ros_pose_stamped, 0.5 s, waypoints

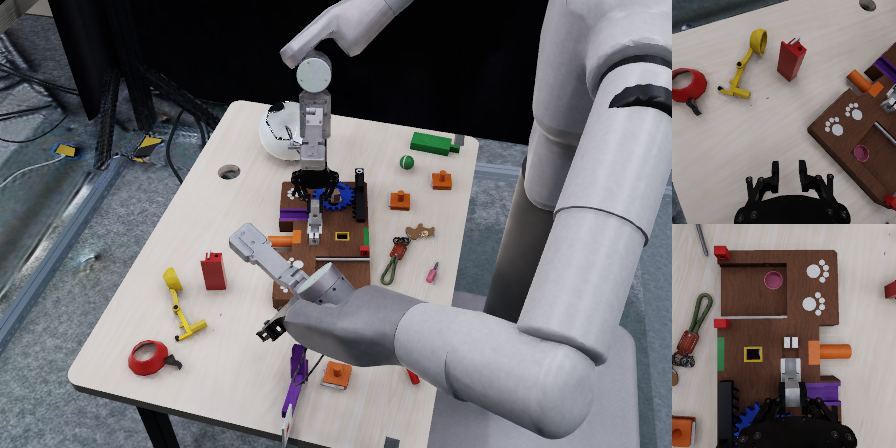R 427 -34 71, -9 38 -92, 97 24 1, 16. L 415 244 81, 47 -37 -80, -46 -88 14, 25. Camera 167 853 984, 17 -67 -72, -97 -24 0
right_pose: {position: {x: 0.4271, y: -0.0341, z: 0.0705}, orientation: {x: -0.605, y: -0.771, z: -0.126, w: 0.154}}
right_gripper: {position: 0.0158}
left_pose: {position: {x: 0.4148, y: 0.2437, z: 0.0807}, orientation: {x: 0.926, y: -0.206, z: 0.285, w: 0.137}}
left_gripper: {position: 0.0245}

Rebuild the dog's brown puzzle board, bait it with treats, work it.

right_pose: {position: {x: 0.4261, y: -0.0336, z: 0.0686}, orientation: {x: -0.610, y: -0.773, z: -0.111, w: 0.137}}
right_gripper: {position: 0.0000}
left_pose: {position: {x: 0.4149, y: 0.2438, z: 0.0807}, orientation: {x: 0.928, y: -0.203, z: 0.283, w: 0.130}}
left_gripper: {position: 0.0241}
